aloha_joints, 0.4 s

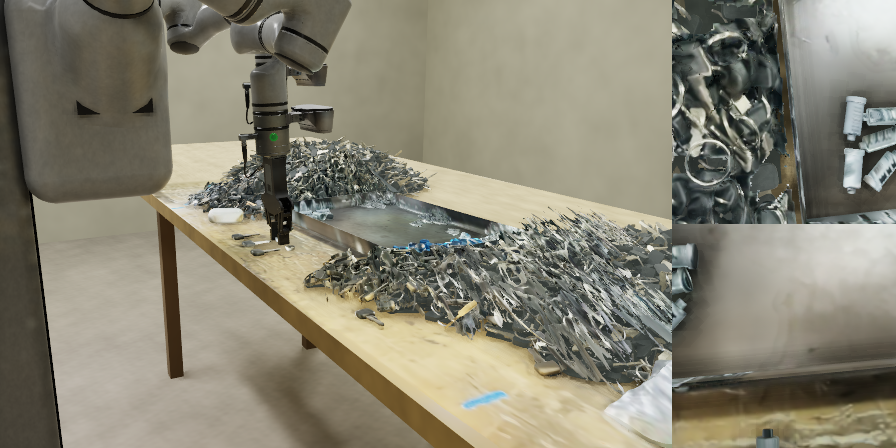R joints 79 115 -129 -74 -121 -92 262, 269 26 12, 6 0 -100, -2 -100 0, 26. L joints -57 -85 114 92 110 104 -241, 322 165 85, 0 0 -100, -4 -100 0, 21. Camera -143 -946 298, 46 85 -25, 88 -47 0
[-0.992, -1.485, 1.982, 1.603, 1.912, 1.808, -4.201, 0.32, 1.377, 2.010, -2.255, -1.296, -2.109, -1.600, 4.566, 0.40]

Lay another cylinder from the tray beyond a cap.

[-1.048, -1.503, 1.992, 1.459, 1.924, 1.773, -4.101, 0.33, 1.402, 1.979, -2.220, -1.330, -2.078, -1.646, 4.580, 0.40]
